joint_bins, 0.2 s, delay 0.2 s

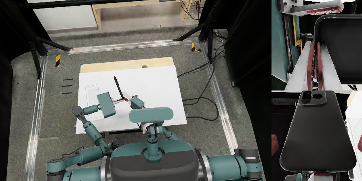R joints 151 -120 58 55 -67 8 -38, 462 116 205, 67 75 1, 1 1 -100, 86. L joints -152 -128 60 -107 -41 108 -97, 439 136 203, 30 -94 -18, 95 30 1, 2. Camera 32 56 1288, 39 -1 -92, -8 -100 -2

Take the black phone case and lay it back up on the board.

130 126 130 126 128 128 126 255 128 128 128 128 128 128 128 0
